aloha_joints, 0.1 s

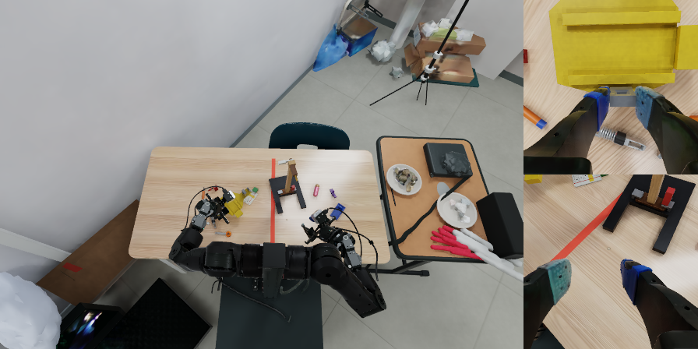R joints -36 45 8 117 39 30 -23, 218 -142 179, 56 60 -58, 68 -72 -9, 40. L joints -13 -47 27 80 -29 -34 41, 302 221 73, 35 -26 -90, -76 -65 -11, 20. Camera -160 24 1328, 46 2 -89, 4 -100 0
[-0.221, -0.823, 0.473, 1.394, -0.503, -0.597, 0.711, 0.22, -0.634, 0.784, 0.141, 2.037, 0.688, 0.527, -0.406, 0.42]

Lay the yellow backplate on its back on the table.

[-0.268, -0.896, 0.590, 1.445, -0.321, -0.704, 0.453, 0.00, -0.371, 0.884, -0.154, 2.120, 0.693, 0.496, -0.565, 0.43]
